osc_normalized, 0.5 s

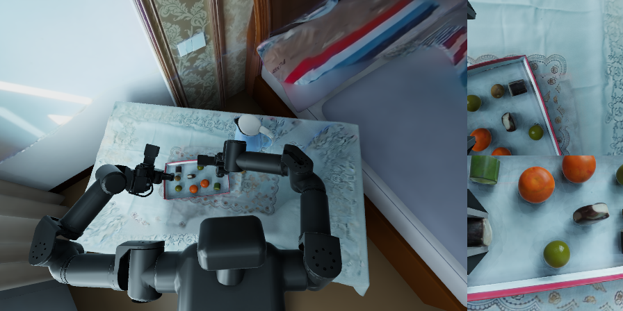R 411 62 35, 0 25 -97, 100 -1 0, 31. L 371 308 173, 38 -10 -92, -26 -97 0, 107. Camera 64 -15 1219, 34 0 -94, -2 -100 -1

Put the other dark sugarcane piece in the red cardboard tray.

[0.000, 0.005, -0.055, 0.000, -0.001, -0.003, 0.19, 0.000, 0.000, 0.000, 0.000, 0.000, 0.000, -0.99]
